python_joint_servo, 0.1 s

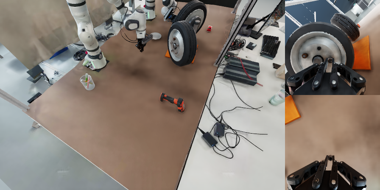R joints 45 3 0 -151 0 155 61, 299 -218 68, 0 0 -100, -27 -96 0, 20. L joints 54 52 -61 -152 -147 113 -93, 500 250 163, 82 -58 1, -37 -54 -76, 20. Camera 853 -1130 863, -29 48 -83, 87 50 -2
right.servo_j([0.784, 0.058, 0.000, -2.636, 0.000, 2.702, 1.066])
right.gripper.move(0.020)
left.servo_j([0.942, 0.902, -1.065, -2.657, -2.572, 1.978, -1.630])
left.gripper.move(0.020)

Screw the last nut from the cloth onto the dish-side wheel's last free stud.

right.gripper.move(0.000)
left.servo_j([0.789, 0.697, -0.994, -2.687, -2.653, 1.872, -1.061])
left.gripper.move(0.000)
